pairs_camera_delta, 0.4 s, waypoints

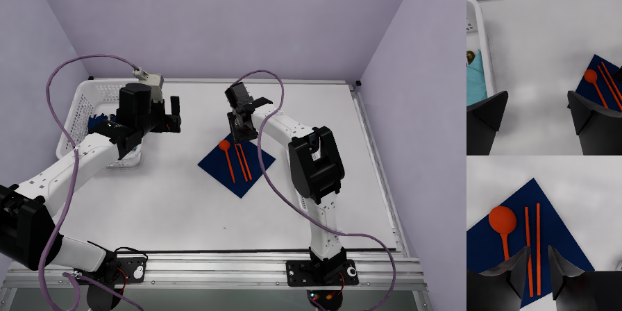R 29 -58 990, -12 9 99, 97 -21 14, 25. L -206 -114 847, 16 -45 88, 99 10 -13, 86. Camera 869, 1 -52 -85

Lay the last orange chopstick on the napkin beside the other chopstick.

R: position x=+8 y=-4 z=-54 rotation rx=+0.0 ry=+0.0 rz=+0.1 grip=+25 | L: position x=+0 y=+0 z=+0 rotation rx=+0.1 ry=-0.1 rz=+0.0 grip=+1
